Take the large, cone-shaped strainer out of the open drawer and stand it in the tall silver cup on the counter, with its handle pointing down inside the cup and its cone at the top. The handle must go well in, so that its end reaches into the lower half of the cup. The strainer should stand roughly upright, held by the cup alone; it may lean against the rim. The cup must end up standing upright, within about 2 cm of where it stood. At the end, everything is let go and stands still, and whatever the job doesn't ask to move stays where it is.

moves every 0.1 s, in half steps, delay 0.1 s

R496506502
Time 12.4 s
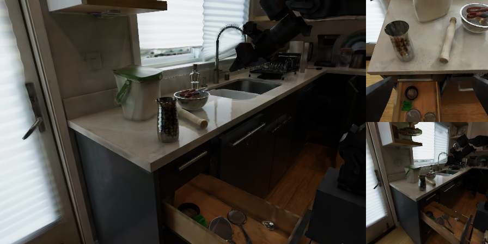C521 R543529427444565551567500574086

R481524508494500498500
R462552513489498494500
R445580518486498492500
R434610517480498490500
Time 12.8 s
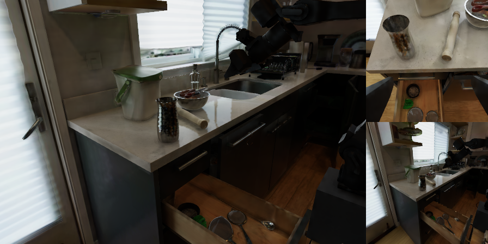C521 R540534429445568549567501574086

R427634512477498487500
R428658502475498483500
R433676491476498482500
R444690477475500480500
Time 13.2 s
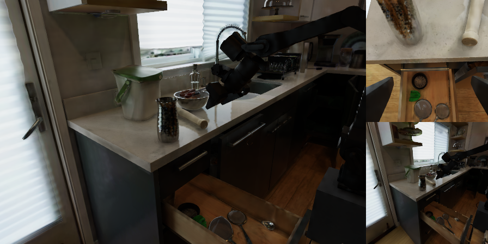C521 R526560431451579537566506575086

R460700464476500479500
R478702450476500476500
R499696439477500477500
R517686432480502477500
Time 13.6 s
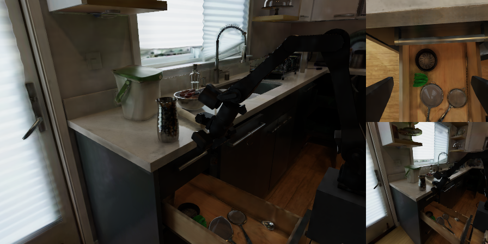C521 R518604422466592520567509573086

R533668432482502478500
R541648433483502479500
R548624438487500480500
R543596447491500485500
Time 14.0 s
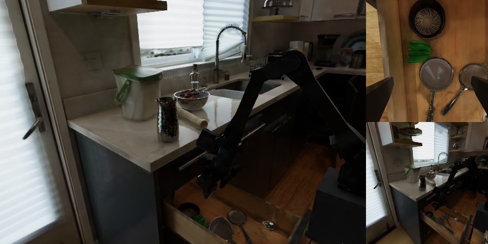C521 R525636409481598508570507571086

R535568461493500489500
R522538479496500495500
R509514492
hold
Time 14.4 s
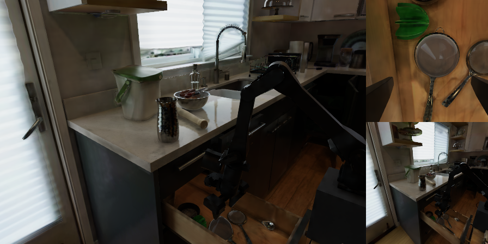C521 R531648402488599504570505571086

hold
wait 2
R497510508496504495500
R496518515493508492500
R493522519492508494500
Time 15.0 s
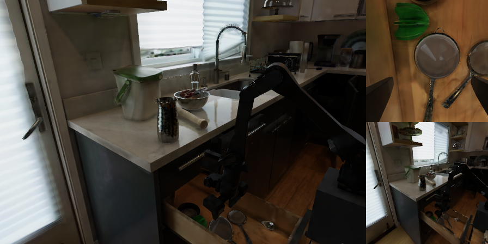C521 R531650403489599504571505570086

R497524518492508494500
R493518515494506495500
R497520508493506492500
R498526503493506492500
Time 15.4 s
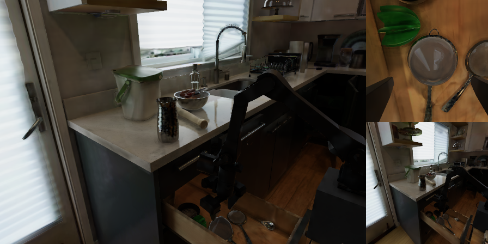C521 R531654406494600499575505566086

R497528500492506494500
R499526502494506495500
R498522503494506495500
R499516502495504496500
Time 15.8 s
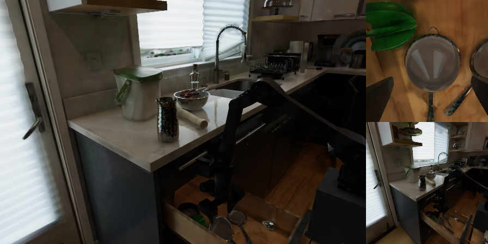C521 R530659406499600494578505562086

R498514499
R498516499
R497516500
R497514500
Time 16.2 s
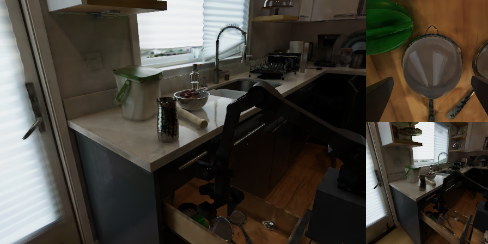C521 R530663406500600493579504561086

R497510500
R498510499
R497510500
R497510500
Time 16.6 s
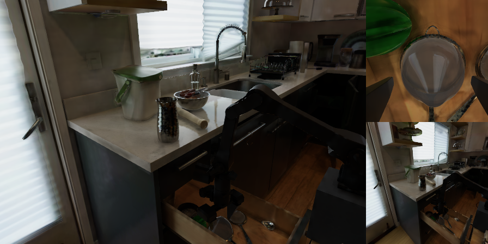C521 R530665406500600493579504561086

R497508500
R500508500
R500508500
R497510500
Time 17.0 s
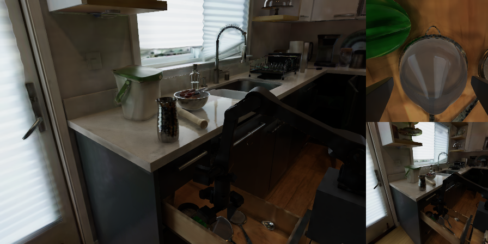C521 R530667406500600493579504561086

R497510500
R498508499
R500508500
R500510500
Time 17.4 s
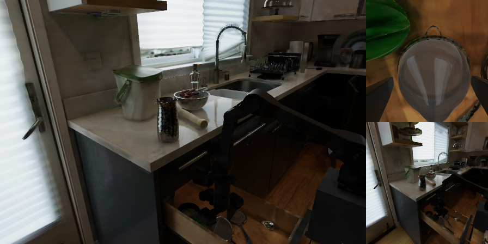C521 R530669406500600493579504561086

R497506500
hold
hold
hold
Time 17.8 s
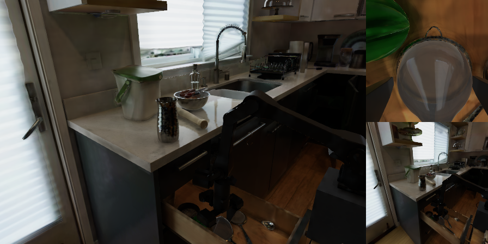C521 R530670406500600493579504561086

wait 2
R500500500500500500495
R500500500500500500495
R500500500500500500491
R500500500500500500491
R500500500500500500495
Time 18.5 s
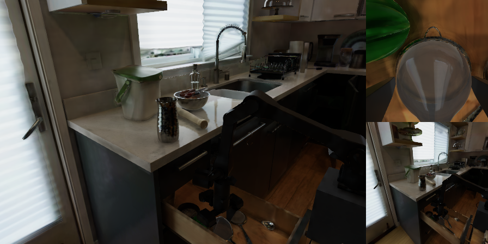C521 R530670406500600493579505561082

R500500500500500500491
R500500500500500500495
R500500500500500500495
R504478501500500500495
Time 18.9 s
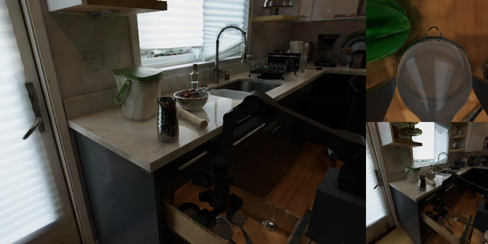C521 R530670406500600493579505561080

R509454502500500500505
R510418500503500502500
R510392500505500504500
R506382499511496511500
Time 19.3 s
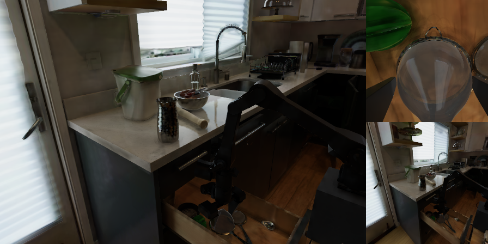C521 R531658406499600494579505561080

R503382500515494517500
R496384499518492519500
R492380501520494520500
R492380504520494520500
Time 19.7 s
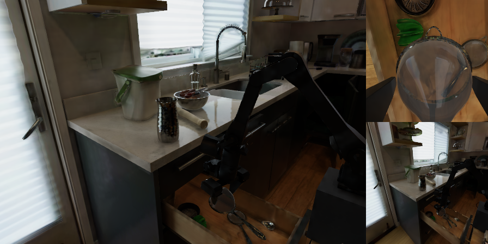C521 R531637406489599502577507564080

R495382506518494519500
R494382511517492521500
R493382512517492521500
R493382512518494519500
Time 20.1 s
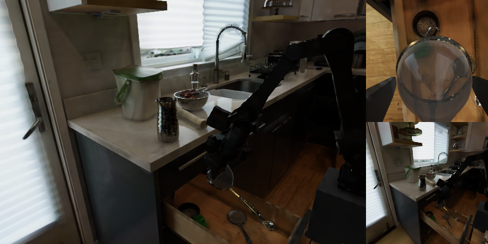C521 R529610408473595515572509569080

R495382514518494519500
R495382516520494520500
R494380518520492520500
R493380519518494519500
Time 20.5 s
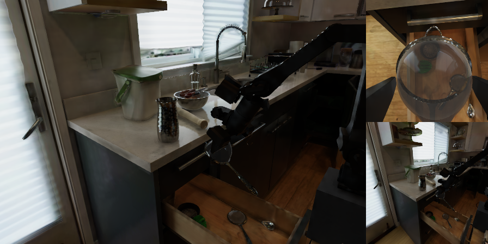C521 R528587411460588525567510573080

R493380519518494519500
R488382521520494520500
R484382523520494520500
R478384526518492519500
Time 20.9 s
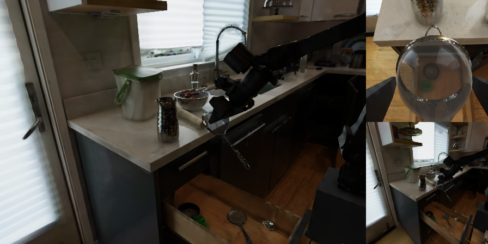C521 R525564415447578534563509577080

R474384528518492519500
R464388533518492522500
R460392535518494522500
R452398539518494519500
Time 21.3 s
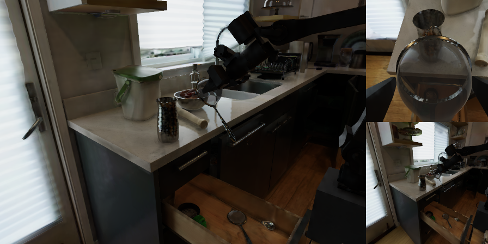C521 R520541422436565540558508581080

R445398541518494519500
R440406545518494519500
R436410544520492520500
R428414548520494520500
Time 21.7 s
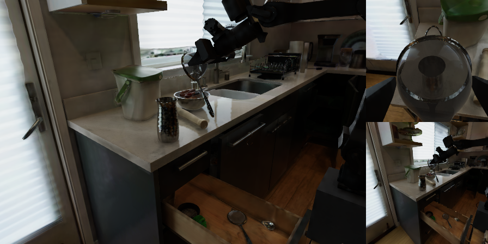C521 R508522431426550545554505584080

R425418548520494520500
R434436543515494517500
R446452534512494514500
R470474520507498508500
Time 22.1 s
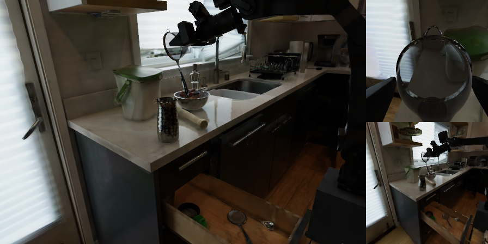C521 R495509439419536547551502586080

R491490505
hold
hold
hold
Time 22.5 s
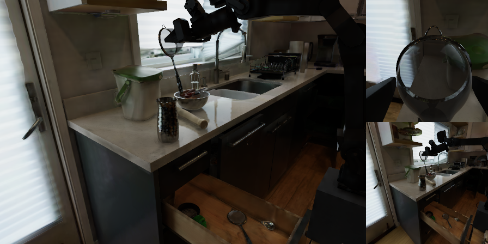C521 R491506441418533546549501587080

hold
R492504507505500506500
R482510514510500513500
R477514517512500517500
R482512514509500515500
R490520510509500515500
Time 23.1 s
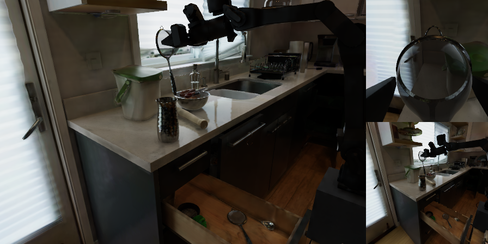C521 R488508444415522548549500587080

R492524507511498516500
R491528505512498517500
R492522504511500516500
R497524500505500509500
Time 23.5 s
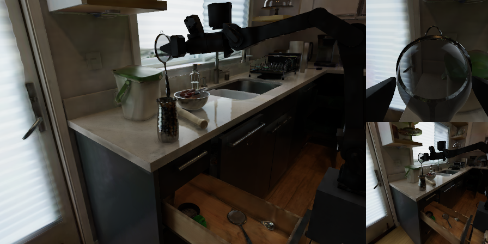C521 R487512446413509549549499587080

R500528500
R500530500
R499532502
R498532499502500501500
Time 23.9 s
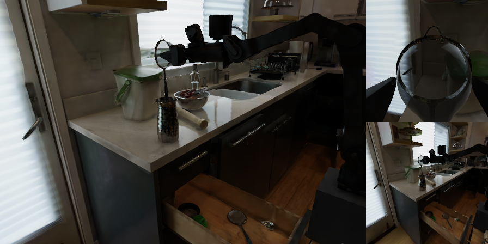C521 R487517445413506549549499587080

R498532499
R500530500
R498530499
R500532500
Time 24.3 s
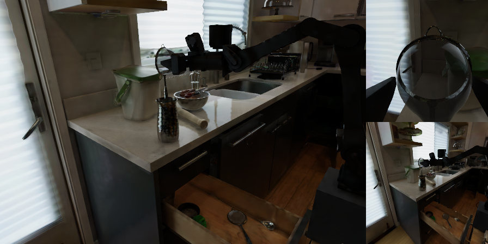C521 R487523445413505549549499587080

R500532500
R500530500
R498530499
R498532499
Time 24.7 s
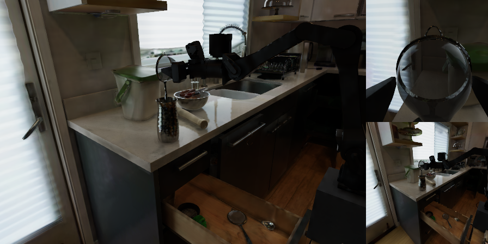C521 R487530445413505549549499587080

R500530500
R500526500
R500524500
R500522500
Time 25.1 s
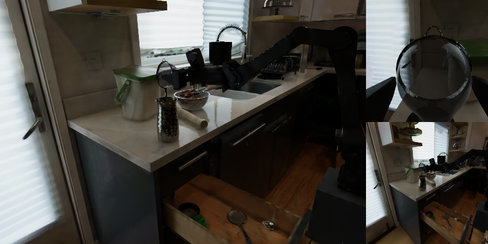C521 R487534445413505549549499587080

R500522500
R500520500
R500518500
R500518500
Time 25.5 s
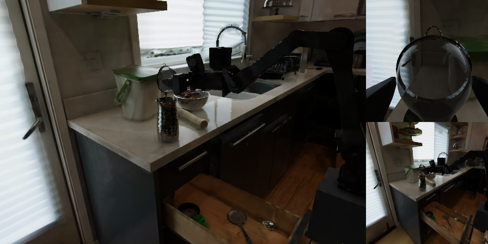C521 R487538445413505549549499587080

R500514500
R500512500
R500512500
R500512500
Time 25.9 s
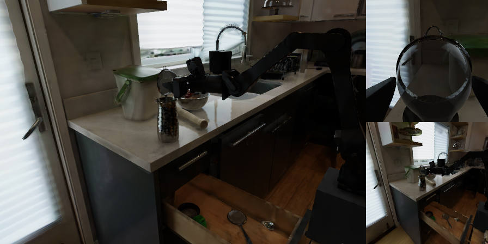C521 R487541445413505549549499587080

R499512502
R500510500
R498512499
R500510500
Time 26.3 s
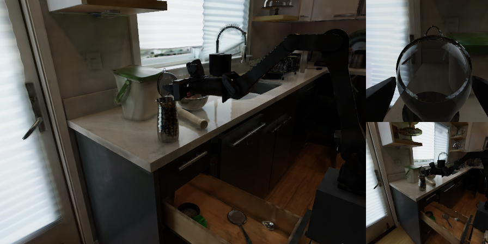C521 R487543445413505549549499587080

R500510500
R500510500
R500512500
R500512500
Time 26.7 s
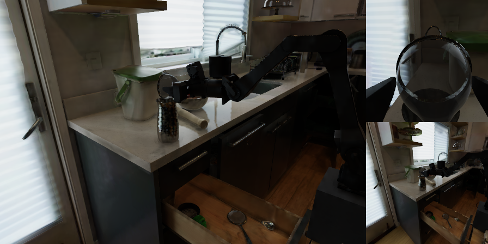C521 R487545445413505549549499587080

R500510500
R500506500
hold
hold
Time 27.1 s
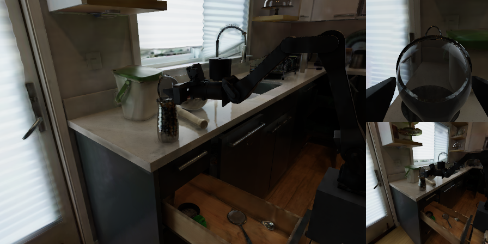C521 R487546445413505549549499587080

hold
R502500497502500501514
R505500496502500501506
R513502490
R522500484
R525498484
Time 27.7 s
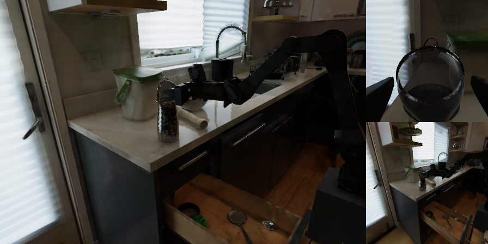C521 R488546444413505549549498587085

R525492484
R516494489
R533476480
R555458464
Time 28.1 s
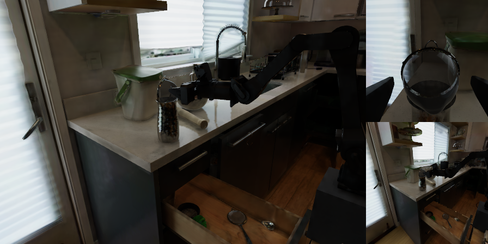C521 R494544441413504549549498587085

R564448456
R563448458
R537470475
R513490493
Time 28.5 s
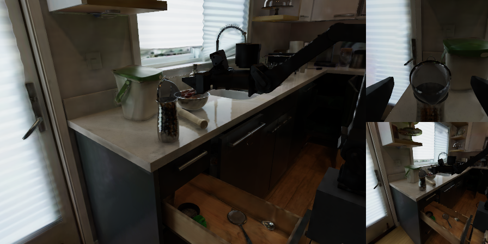C521 R505534434413504550550498587085

hold
hold
hold
hold
